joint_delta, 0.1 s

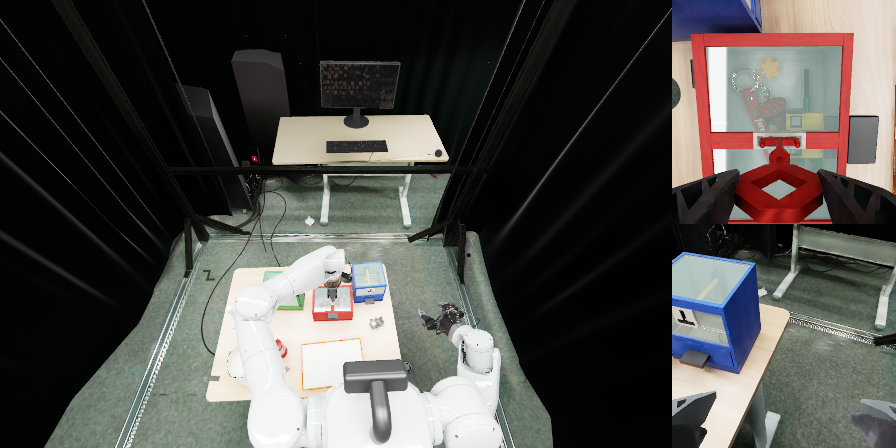R joints -117 -78 123 -135 -1 49 49, 361 -294 241, 78 24 -57, 30 -96 0, 79. L joints 1 -66 15 -74 -20 46 -66, 477 82 177, 0 -1 -100, -100 1 0, 42. Camera -57 72 1274, 64 -1 -77, -3 -100 -1

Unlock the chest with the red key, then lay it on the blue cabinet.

L499495501507500504497458
